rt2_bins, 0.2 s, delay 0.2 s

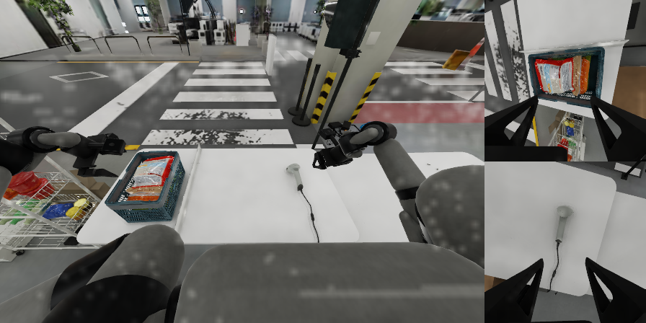R 500 -272 229, 41 11 -91, 26 -97 0, 70. L 433 475 309, 34 -20 -92, -94 0 -35, 89. Base. Camera 65 60 677, 71 -1 -71, -1 -100 0

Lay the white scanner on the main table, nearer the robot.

0 128 128 128 128 128 128 56 128 128 128 128 128 128 3 136 129 128
